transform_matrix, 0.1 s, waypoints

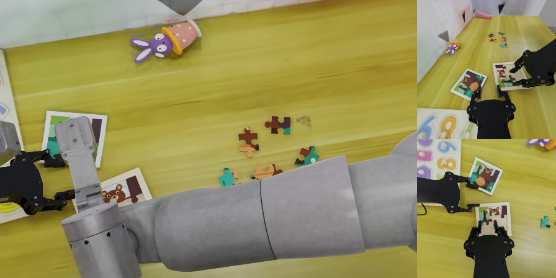R 398 148 30, 42 8 -90, 18 -98 0, 36. L 475 203 20, 17 -81 -57, -98 -20 -1, 46. Camera 120 54 886, 40 -8 -91, -19 -98 0
right matrix: 0.889 0.179 0.421 0.398 0.161 -0.984 0.080 0.148 0.428 -0.003 -0.904 0.030; gripper: 0.036
left matrix: 0.105 -0.980 0.169 0.475 -0.556 -0.199 -0.807 0.203 0.825 -0.009 -0.566 0.020; gripper: 0.046

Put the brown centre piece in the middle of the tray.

right matrix: 0.901 0.086 0.426 0.420 0.075 -0.996 0.043 0.085 0.428 -0.006 -0.904 0.037
left matrix: 0.117 -0.979 0.166 0.475 -0.560 -0.203 -0.803 0.203 0.820 0.001 -0.572 0.020; gripper: 0.045
